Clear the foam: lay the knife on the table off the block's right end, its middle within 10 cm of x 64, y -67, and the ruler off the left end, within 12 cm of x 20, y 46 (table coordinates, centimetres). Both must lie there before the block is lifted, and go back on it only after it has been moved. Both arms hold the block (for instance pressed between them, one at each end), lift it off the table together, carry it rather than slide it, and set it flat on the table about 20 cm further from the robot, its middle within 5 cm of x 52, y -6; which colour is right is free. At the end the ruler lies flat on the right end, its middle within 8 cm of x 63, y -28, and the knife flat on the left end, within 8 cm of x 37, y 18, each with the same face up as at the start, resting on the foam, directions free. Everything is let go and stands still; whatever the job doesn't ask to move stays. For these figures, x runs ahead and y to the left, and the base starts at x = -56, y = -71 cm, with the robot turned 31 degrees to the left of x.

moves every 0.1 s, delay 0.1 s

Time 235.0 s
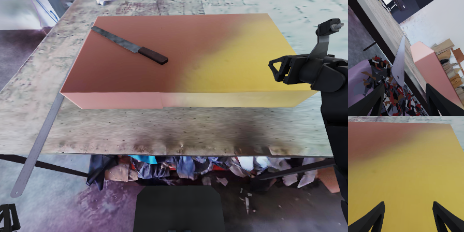C559 R581573344486546588599501515063e617586238 L376621244485494599556418504054e401561166

L499460499503498518500
L500457505504499519500
L500462509503498519500
L499468521500499514500
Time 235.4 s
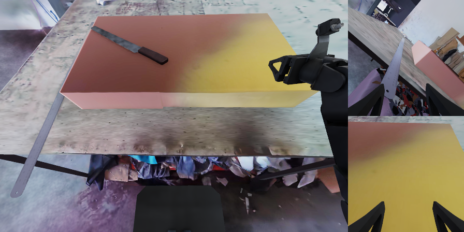C559 R581573344486546588599501515063e617586238 L375609245487492599576436505054e406556159

L500476530497501508500
L502477536496504507500
L501480526498503505500
L500481527499503505500
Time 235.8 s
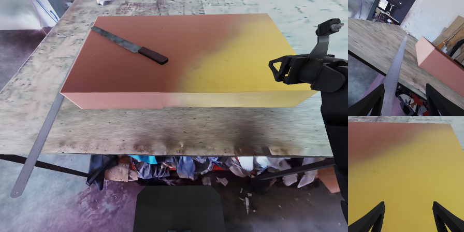C559 R581573344486546588599501515063e617586238 L375603256489498599582443508054e405554158

L498489530495502505500
L498485539496504506500
L501483533500504505500
L501485533499503504500
